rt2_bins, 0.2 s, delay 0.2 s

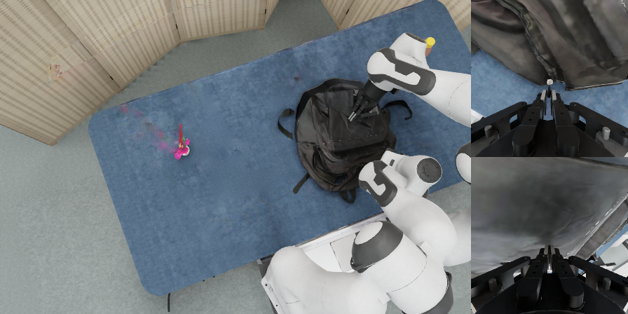R 458 -156 97, -38 49 -79, -92 -29 27, 1. L 232 -221 60, 9 -12 -99, 71 -68 15, 6. Camera 248 360 1383, 15 -5 -99, -31 -95 0

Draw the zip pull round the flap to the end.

0 128 128 128 128 128 128 255 130 122 129 121 134 133 254
